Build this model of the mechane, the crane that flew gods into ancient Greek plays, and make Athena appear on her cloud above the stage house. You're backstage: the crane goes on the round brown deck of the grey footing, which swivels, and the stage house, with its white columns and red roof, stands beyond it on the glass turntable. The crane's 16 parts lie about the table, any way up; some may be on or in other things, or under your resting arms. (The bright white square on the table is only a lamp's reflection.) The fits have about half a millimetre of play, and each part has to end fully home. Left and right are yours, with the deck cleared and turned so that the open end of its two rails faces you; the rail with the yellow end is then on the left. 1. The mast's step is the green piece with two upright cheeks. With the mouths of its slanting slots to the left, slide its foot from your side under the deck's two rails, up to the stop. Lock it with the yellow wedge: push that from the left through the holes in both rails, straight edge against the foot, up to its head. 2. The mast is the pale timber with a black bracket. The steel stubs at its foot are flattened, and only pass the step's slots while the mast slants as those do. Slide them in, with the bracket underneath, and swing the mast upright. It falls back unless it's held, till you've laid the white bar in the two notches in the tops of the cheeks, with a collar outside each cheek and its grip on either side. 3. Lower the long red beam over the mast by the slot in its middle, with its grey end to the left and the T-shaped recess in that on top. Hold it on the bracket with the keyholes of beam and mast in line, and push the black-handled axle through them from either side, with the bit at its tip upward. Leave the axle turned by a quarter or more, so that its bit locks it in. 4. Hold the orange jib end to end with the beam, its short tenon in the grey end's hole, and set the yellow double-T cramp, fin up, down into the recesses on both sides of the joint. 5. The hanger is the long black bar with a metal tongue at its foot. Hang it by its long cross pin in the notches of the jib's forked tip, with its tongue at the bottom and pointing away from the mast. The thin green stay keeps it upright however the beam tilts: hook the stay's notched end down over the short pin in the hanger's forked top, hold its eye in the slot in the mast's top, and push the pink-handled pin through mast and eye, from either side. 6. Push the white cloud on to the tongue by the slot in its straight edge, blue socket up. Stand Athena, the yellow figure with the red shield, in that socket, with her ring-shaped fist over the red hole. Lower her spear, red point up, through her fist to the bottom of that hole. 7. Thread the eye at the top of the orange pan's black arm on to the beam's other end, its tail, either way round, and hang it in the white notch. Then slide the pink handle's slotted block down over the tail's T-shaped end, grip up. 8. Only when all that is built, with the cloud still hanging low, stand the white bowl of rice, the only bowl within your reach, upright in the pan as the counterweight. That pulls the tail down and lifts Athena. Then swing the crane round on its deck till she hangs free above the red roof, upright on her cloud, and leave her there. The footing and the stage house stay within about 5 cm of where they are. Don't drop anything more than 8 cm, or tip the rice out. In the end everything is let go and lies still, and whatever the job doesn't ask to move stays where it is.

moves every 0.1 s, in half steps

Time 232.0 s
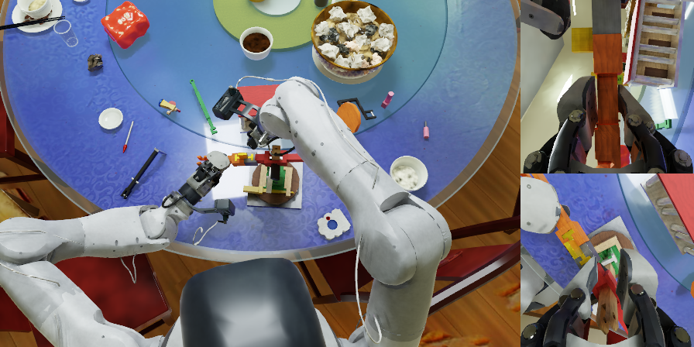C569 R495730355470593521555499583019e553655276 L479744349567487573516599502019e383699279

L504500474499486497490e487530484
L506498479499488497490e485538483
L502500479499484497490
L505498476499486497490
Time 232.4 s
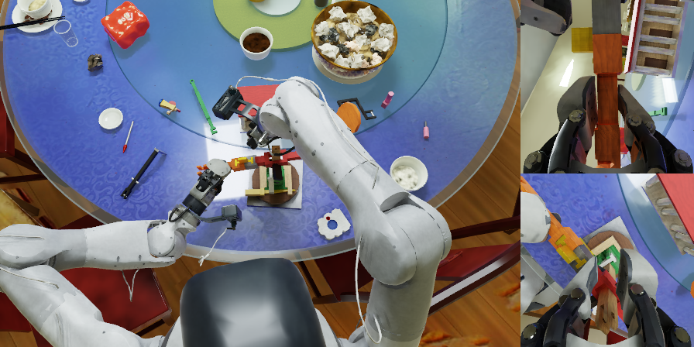C569 R495730355469593521555499583019e553655276 L478744345558487580517599504019e382705277

L508498481500492500490
L507498483500492500490e497526492
L506498485501492498490e497530492
L505498483499492497490
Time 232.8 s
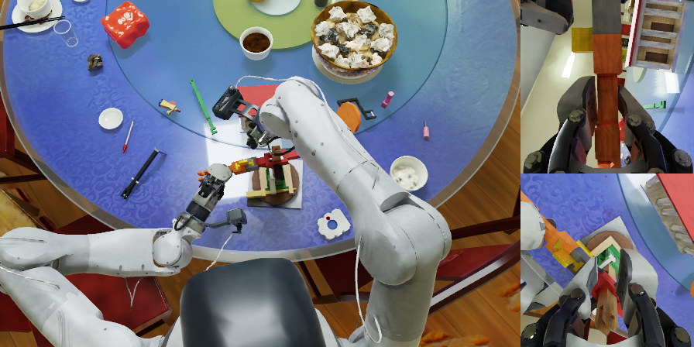C569 R495730355469593521555499583019e553655276 L479744343552487584516599505019e382709276

L505498483498490499490
L505498487499494497490
L507498492
L506498496
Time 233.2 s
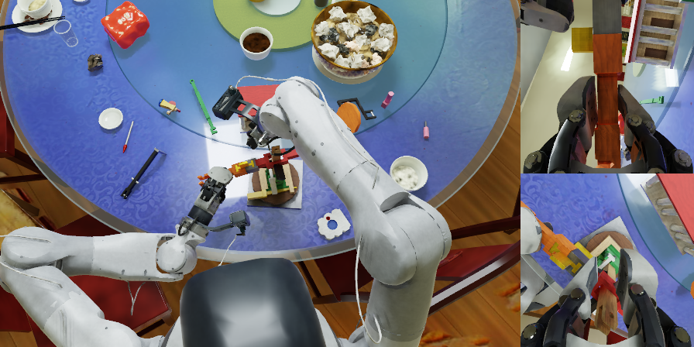C569 R495730355469593521555499583019e553655276 L479744341548487587517598505019e382710277

L503498497
L503498497
L503498497
L503498497
L503498497
L503498497
L503498499
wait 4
L503498499500500500516
L503498499500500500516
L501500498500500500513
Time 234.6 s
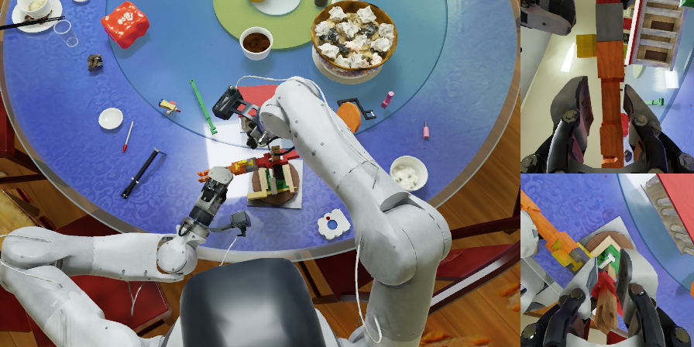C569 R495730355469593521555499583019e553655276 L480743340549487586517598505033e383711277

hold
hold
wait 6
L490502483
L480506464
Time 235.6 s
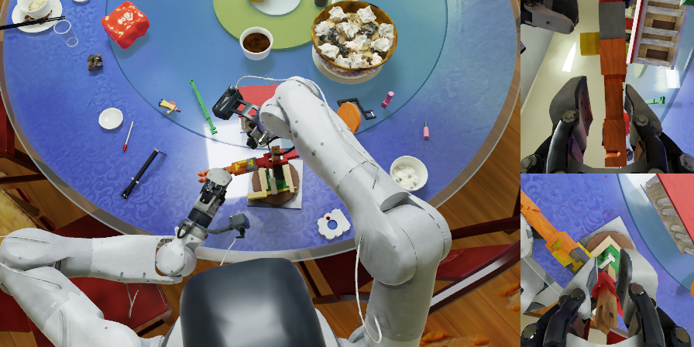C569 R495730355469593521555499583019e553655276 L478743338549486586517598506034e381711275

L475510455
L475510455
L462508454499502502500e461500443
L448506453498502504500e450490421
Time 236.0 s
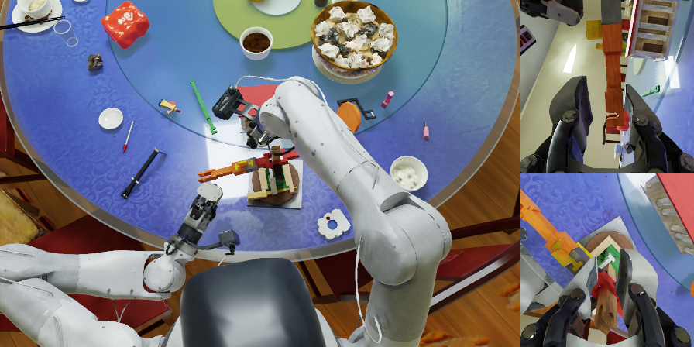C569 R495730355469593521555499583019e553655276 L472744329550486585516599506034e375710266

L440502456498500506500
L456498482496510516500
L467496508496518526500
L465486522499520530500
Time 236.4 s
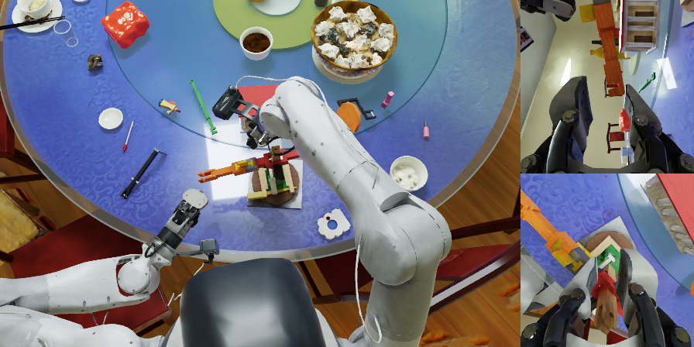C569 R495730355469593521555499583019e553655276 L464745325560498580502600501034e367703250

L466486525498520532500
L464484529500518530500
L466480529500518530500
L466486529500518530500
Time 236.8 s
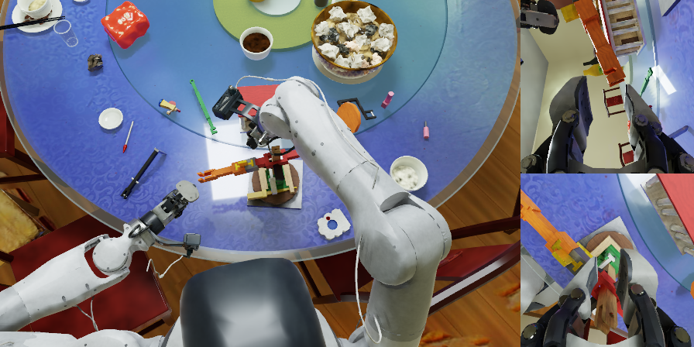C569 R495730355469593521555499583019e553655276 L458745329571516569479598499034e364698237

L466486531501518529500
L464492531500518530500
L466494529500520530500
L466496529499520530500
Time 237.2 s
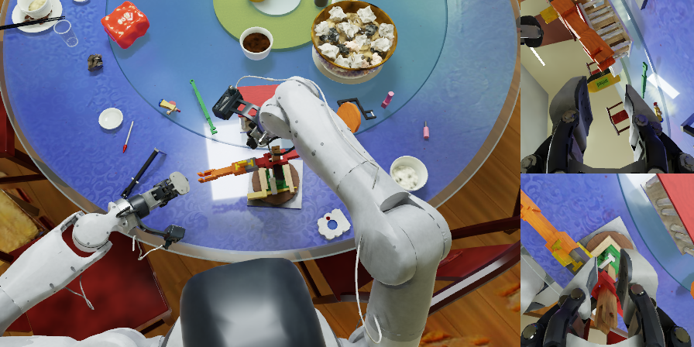C569 R495730355469593521555499583019e553655276 L452745333575534557458591502034e364697235

L468500530498520532500
L468500530500520532500
L471500529500520530500
L471502529499520530500
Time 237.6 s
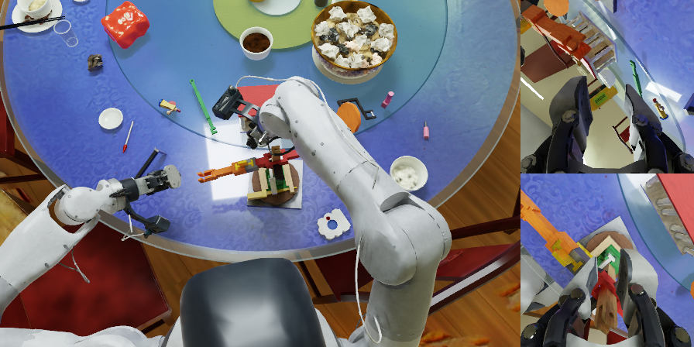C569 R495730355469593521555499583019e553655276 L446748338573552544439579508034e365695241

L471504529499520530500
L468506530499520530500
L469508528498520532500
L471508529498520532500e514500549
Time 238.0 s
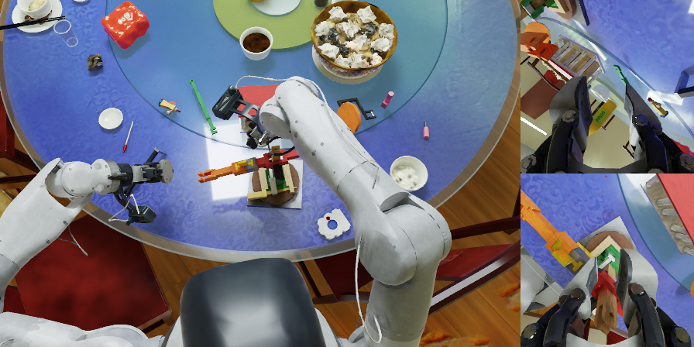C569 R495729355469593521555499583019e553655276 L439751342565570531424563517034e367693251

L473508528499522530500e516502550
L473510528498520527500
L472512525497520529500
L472514527496522531500
